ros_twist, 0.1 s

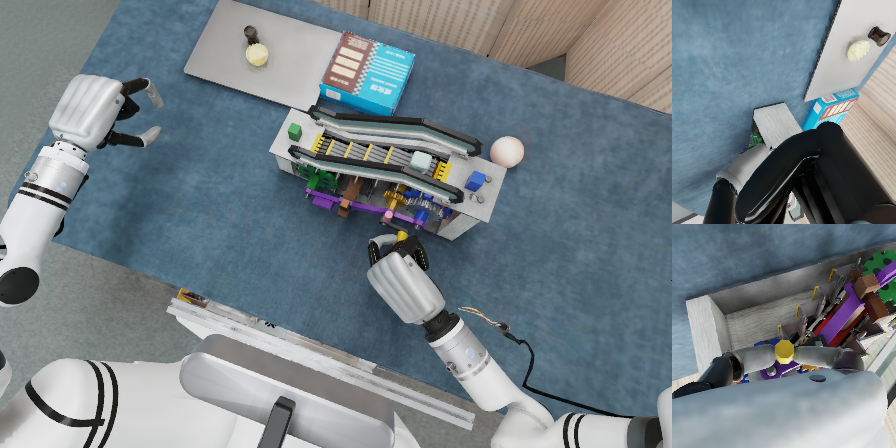R 293 -65 136, 78 13 -61, 8 95 31, 14, tips 3 101 116, -8 117 144, -14 81 85, -30 80 74, -46 82 66. L 346 371 188, 45 -56 -69, 88 16 45, 30, tips 8 95 123, 27 122 145, 22 86 74, 40 82 70, 57 84 62. Camera 138 -5 751, 24 8 -97, 33 -94 1

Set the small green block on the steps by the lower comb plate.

right_twist: {linear: {x: 0.004, y: 0.001, z: -0.001}, angular: {x: 0.00, y: 0.00, z: 0.00}}
right_gripper: {position: 0.000}
right_thumb: {thumb_x: 0.000, thumb_y: 0.000, thumb_z: 0.000}
right_index: {index_x: 0.000, index_y: 0.000, index_z: 0.000}
right_middle: {middle_x: 0.000, middle_y: 0.000, middle_z: 0.000}
right_ring: {ring_x: 0.000, ring_y: 0.000, ring_z: 0.000}
right_little: {little_x: 0.000, little_y: 0.000, little_z: 0.000}
left_twist: {linear: {x: 0.000, y: 0.000, z: 0.000}, angular: {x: 0.00, y: 0.00, z: 0.00}}
left_gripper: {position: 0.036}
left_thumb: {thumb_x: 0.000, thumb_y: 0.000, thumb_z: 0.000}
left_index: {index_x: 0.000, index_y: 0.000, index_z: 0.000}
left_middle: {middle_x: 0.000, middle_y: 0.000, middle_z: 0.000}
left_ring: {ring_x: 0.000, ring_y: 0.000, ring_z: 0.000}
left_little: {little_x: 0.000, little_y: 0.000, little_z: 0.000}
